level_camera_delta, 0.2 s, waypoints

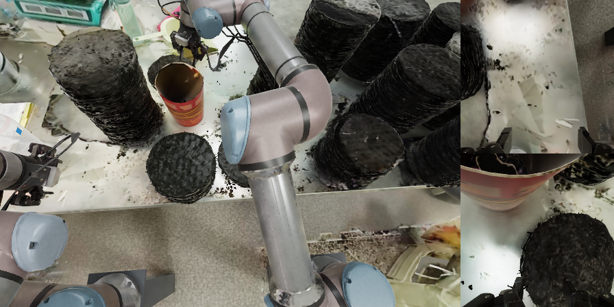R -142 632 718, -20 98 6, -93 -21 31, 50. L -454 582 205, -15 95 26, -13 25 -96, 78. Camera 749, 4 90 44, 100 -4 0

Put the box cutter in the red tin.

R500495500500500501501 L500500501500499499499
